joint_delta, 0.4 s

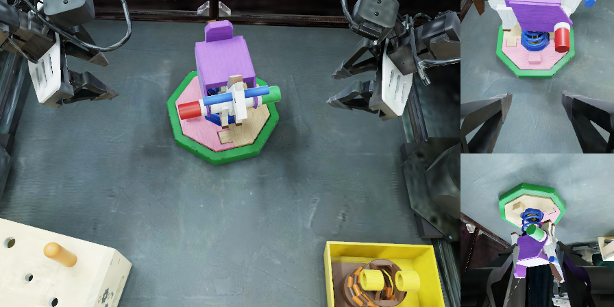R joints -22 -39 47 5 42 -6, 93 -195 210, 19 60 -78, -95 30 0, 45. L joints 17 -30 43 2 36 0, 101 158 206, 20 -62 -76, -96 -28 -3, 49. Camera -261 -11 699, 44 -4 -90, 1 -100 5

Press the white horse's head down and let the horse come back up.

R505489524477485538501 L500500500500500500501
